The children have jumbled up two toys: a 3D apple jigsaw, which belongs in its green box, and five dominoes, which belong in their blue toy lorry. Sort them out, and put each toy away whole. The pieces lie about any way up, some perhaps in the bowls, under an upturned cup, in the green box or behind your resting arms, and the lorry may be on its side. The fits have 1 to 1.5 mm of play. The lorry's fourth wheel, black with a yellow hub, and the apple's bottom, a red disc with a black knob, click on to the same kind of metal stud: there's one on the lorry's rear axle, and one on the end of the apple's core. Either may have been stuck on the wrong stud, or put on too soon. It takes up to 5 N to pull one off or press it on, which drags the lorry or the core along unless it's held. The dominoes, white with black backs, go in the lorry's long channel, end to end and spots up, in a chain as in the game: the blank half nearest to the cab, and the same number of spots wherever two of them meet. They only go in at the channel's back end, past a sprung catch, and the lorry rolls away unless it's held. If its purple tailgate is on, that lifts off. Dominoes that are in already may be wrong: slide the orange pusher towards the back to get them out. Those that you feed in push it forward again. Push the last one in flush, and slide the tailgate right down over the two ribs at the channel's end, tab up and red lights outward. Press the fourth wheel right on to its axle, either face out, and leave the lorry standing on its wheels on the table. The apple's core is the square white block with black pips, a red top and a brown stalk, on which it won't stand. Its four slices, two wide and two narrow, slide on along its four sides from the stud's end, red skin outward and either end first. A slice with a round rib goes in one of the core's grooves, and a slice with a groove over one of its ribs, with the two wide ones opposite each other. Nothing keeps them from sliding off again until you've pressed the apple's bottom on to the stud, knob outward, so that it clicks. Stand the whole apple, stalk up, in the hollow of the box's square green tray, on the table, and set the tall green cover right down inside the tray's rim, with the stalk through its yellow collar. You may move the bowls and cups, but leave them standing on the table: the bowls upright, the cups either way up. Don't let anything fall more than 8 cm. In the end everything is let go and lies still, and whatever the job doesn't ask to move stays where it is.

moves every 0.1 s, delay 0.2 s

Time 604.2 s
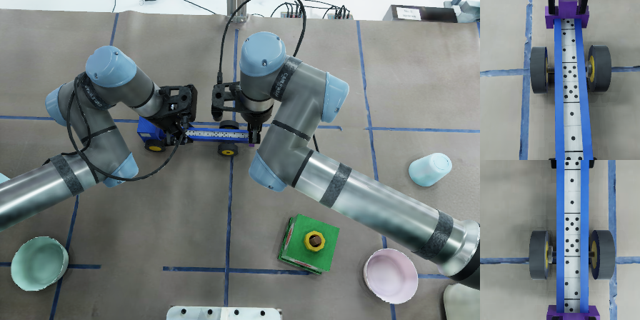C570 R507688337500600500504500600030 L465695339534594500497501400033

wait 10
L500501500
L500501499
hold
L500501498
L499501497
R500496501 L499501497
R500493501 L499501497
R500490501 L499501498
R499488500 L499501498
R499487500
R499488500
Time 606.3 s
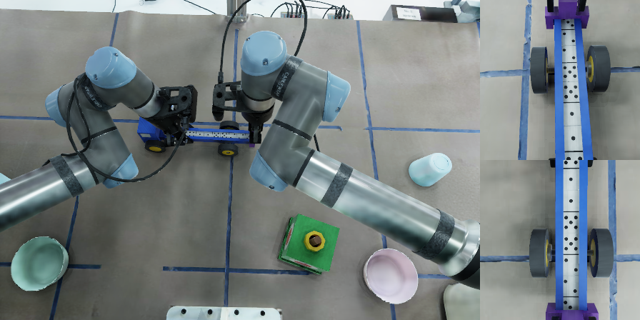C570 R508688337501600499504500600030 L465695338535594500497501400033

R499489500
R499490500
R499491500
R499491500
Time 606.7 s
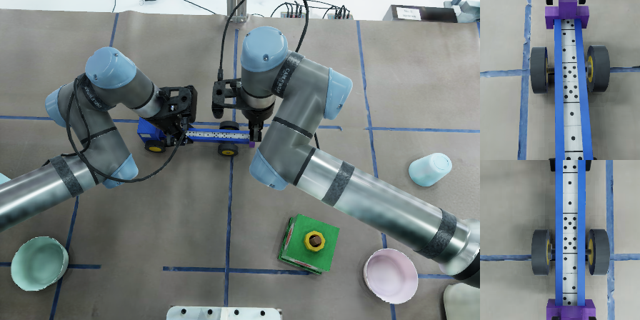C570 R508685337501600500504500600030 L465695338535594500497501400033

R499492500
R499493500
R499493500
R499494500
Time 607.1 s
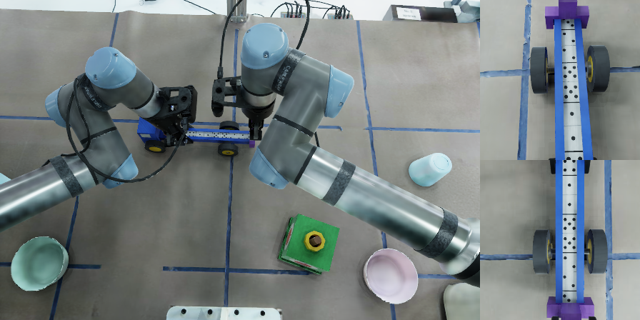C570 R508683337501600499504500600030 L465695338535594500497501400033

R499494500
R499494500
R499494500
R499494500
